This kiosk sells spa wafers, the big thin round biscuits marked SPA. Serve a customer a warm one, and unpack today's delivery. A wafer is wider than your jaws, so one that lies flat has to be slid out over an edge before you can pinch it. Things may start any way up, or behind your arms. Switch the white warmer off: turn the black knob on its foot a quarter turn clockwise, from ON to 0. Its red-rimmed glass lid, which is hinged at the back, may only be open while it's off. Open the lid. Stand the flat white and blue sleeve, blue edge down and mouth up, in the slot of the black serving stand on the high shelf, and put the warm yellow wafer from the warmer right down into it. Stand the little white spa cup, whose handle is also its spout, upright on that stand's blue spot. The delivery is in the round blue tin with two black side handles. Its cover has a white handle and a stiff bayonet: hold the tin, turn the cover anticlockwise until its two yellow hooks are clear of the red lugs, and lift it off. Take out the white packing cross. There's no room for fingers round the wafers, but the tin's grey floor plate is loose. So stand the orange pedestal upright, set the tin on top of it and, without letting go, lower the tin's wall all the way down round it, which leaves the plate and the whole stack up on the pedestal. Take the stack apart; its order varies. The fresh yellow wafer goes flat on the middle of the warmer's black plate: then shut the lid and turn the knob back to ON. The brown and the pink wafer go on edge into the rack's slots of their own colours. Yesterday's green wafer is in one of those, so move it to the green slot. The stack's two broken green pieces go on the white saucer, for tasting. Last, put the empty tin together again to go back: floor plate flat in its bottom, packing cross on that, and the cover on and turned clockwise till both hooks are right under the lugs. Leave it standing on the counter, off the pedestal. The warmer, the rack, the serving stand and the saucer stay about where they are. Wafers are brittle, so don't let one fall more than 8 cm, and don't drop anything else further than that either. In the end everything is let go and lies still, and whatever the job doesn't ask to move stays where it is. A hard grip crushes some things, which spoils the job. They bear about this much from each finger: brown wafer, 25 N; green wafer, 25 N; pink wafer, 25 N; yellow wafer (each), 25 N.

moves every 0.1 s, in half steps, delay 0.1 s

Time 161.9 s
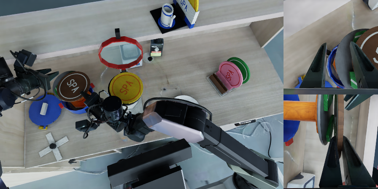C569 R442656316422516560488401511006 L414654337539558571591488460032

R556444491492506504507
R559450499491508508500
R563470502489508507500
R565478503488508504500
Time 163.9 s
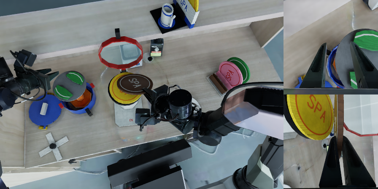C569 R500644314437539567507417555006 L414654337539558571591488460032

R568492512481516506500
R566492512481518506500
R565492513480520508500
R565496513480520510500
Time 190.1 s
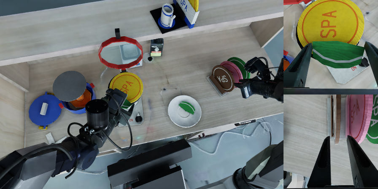C569 R591666331470579553587501548022 L482654309531554578588516454074

L565500488504502508500
L565502488502502507500
L565506490502504507500
L562510491
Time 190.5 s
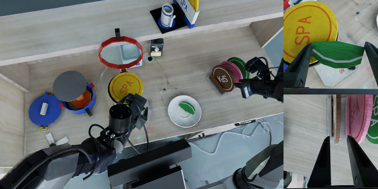C569 R591666331470579553587501548022 L494656307528555578586522454074

L561512493501502503500
L561516495
L560516497
L558520496499500496500
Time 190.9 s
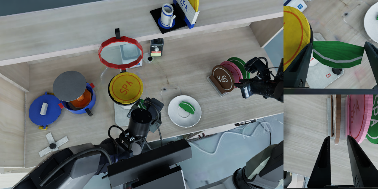C569 R591666331470579553587501548022 L505661305527556578585524453074

L556522498
L554524501500500494500
L554528503499500491500
L551530505499498489500
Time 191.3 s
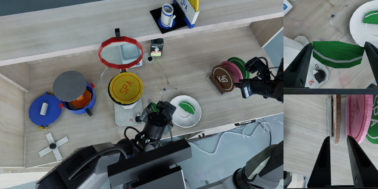C569 R591666331470579553587501548022 L516667304529557577585521452074

L551530506499498489500
L551532506497500489500
L551530506498498487500
L549530506500498487500
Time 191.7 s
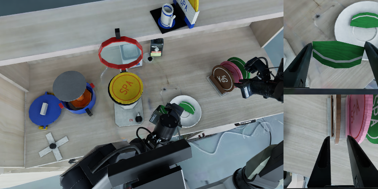C569 R591666331470579553587501548022 L525676305531557576587514453074

L549532506500500487500
L532516504499500491500
L527510507501498492500
L533504509501498490500
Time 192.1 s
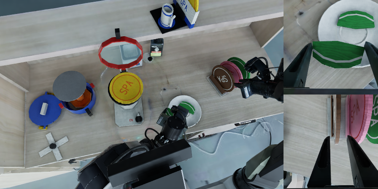C569 R591666331470579553587501548022 L532683305534557575588509453074

L534510507501500490500
L522506503500500494500
L515502505
L517498506502498494500
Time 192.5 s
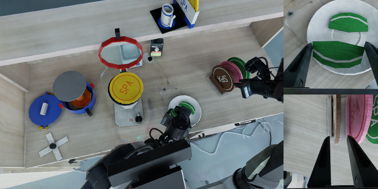C569 R591666331470579553587501548022 L537687305536557574588505453074

L519498506501498492500
L516502503500500494500
L515500505
L515498505502500494500
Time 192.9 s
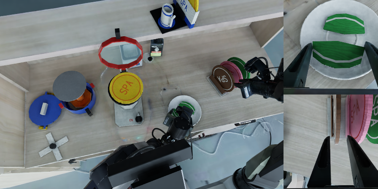C569 R591666331470579553587501548022 L539689306537556574589503454074

L515498505502500494500
L511496504
L507490504
L505486504
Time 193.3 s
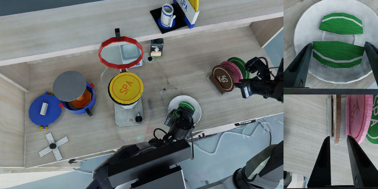C569 R591666331470579553587501548022 L541691306537556574589502454074

L505484504
L505486504
L505486504
L503490503
L501492503
L501494503
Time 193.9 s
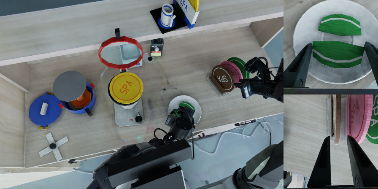C569 R591666331470579553587501548022 L541690306538555574589502454074

hold
hold
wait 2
R477480499506502502500 L499506502
R455458495509504503500 L501512503
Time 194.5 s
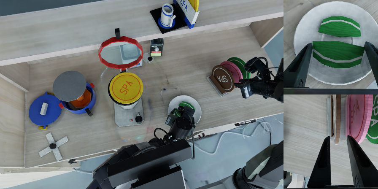C569 R591665331470579554588501547022 L541689306538555574589501454074

R441442493514502503500 L503516505
R458456494512500502500 L499516504
R458456494512500502500 L499516504
R452454492512502502500 L500516506
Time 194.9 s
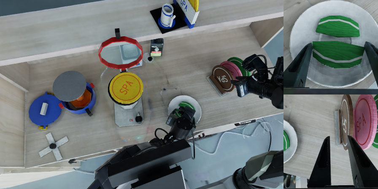C569 R583657331471575560590500544022 L543691306539555574588501453074

R440442490516500503500 L500518506
R458458492512500502500 L498516506
R456458494512500502500 L494510504499498502514
R450452492511504504500 L494504504500498500511
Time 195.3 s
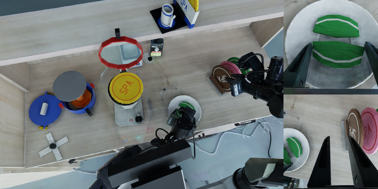C569 R575649329472570566591498541022 L544693307539554574588501453076

R438442490513500504500 L495504503500500500506
R456456494511498504500 L495506503
R455454495511498504500 L494504504
R451450494511504504500 L494504504
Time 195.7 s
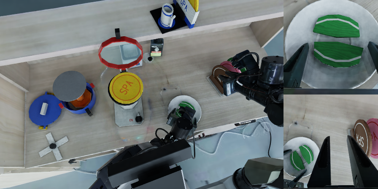C569 R566641328472565571592497539022 L543693307539554574588500453085

R439440492515500505500
R454456493511498504500
R442446491513500506500 L491474482
R424428487516504508500 L482448465
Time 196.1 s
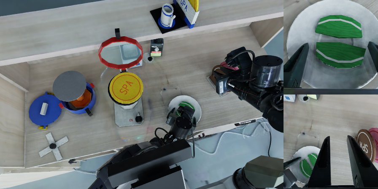C569 R557632327475559577594495535022 L542693307539555574589501454085

R413426488508498509506 L467448472500490500495
R423440491493496508506 L461464483502484501495
R448462497492498506500 L468492489501488504500
R447482507499498504500 L460502489499486504494
